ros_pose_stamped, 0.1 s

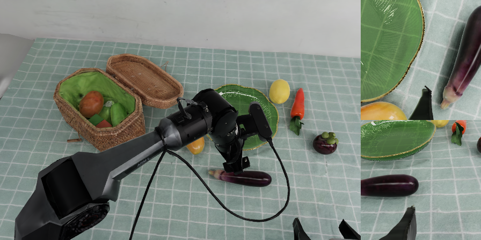R 168 -279 116, 92 10 -38, 7 -99 -9, 99. L 314 -92 142, 17 -30 -94, -95 -30 -8, 73. Camera -14 3 739, 56 6 -82, 10 -99 0
right_pose: {position: {x: 0.1676, y: -0.2787, z: 0.1165}, orientation: {x: -0.830, y: -0.004, z: -0.554, w: 0.060}}
right_gripper: {position: 0.0994}
left_pose: {position: {x: 0.3145, y: -0.0925, z: 0.1422}, orientation: {x: 0.791, y: -0.586, z: 0.161, w: 0.071}}
left_gripper: {position: 0.0730}

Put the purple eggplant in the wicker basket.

right_pose: {position: {x: 0.1677, y: -0.2788, z: 0.1167}, orientation: {x: -0.830, y: -0.004, z: -0.555, w: 0.059}}
left_pose: {position: {x: 0.3067, y: -0.1207, z: 0.1415}, orientation: {x: 0.750, y: -0.634, z: 0.180, w: 0.053}}
left_gripper: {position: 0.0738}
